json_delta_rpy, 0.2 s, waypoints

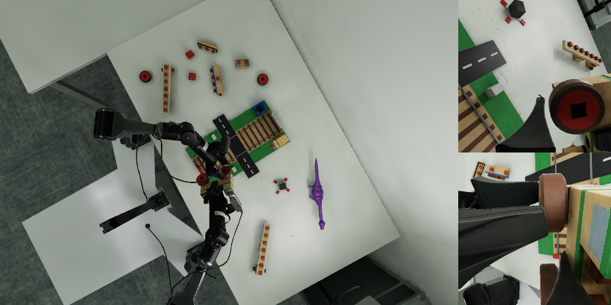R 215 -59 186, 30 65 -69, 3 -73 -68, 31. L 269 -12 209, 21 -76 -61, -46 -63 63, 67. Camera 294 -5 1331, 2 4 -100, 88 -47 0

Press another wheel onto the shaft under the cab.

{"right": {"position": {"x": 0.3, "y": -0.4, "z": 2.7}, "rotation": {"roll": 0.2, "pitch": -0.3, "yaw": -0.2}, "grip": 0.00}, "left": {"position": {"x": -8.1, "y": 17.5, "z": 9.7}, "rotation": {"roll": 0.4, "pitch": 1.3, "yaw": -1.0}, "grip": 0.68}}
